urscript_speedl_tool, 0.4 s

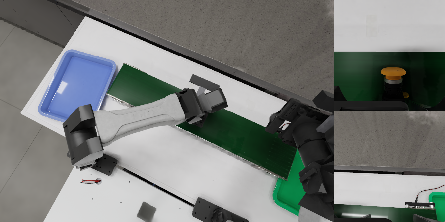R 312 492 76, 29 66 70, 92 1 -39, 73. L 69 674 130, 15 94 30, 90 0 -43, 58. Camera 755, -2 97 22, 100 2 0

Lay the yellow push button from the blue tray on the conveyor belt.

speedl(in_tool([0.000, 0.000, 0.000, 0.00, 0.00, 0.00]), a=5) # right
rq_move(2) # right
speedl(in_tool([0.000, 0.004, -0.028, -0.02, 0.00, -0.01]), a=5) # left
rq_move(0) # left
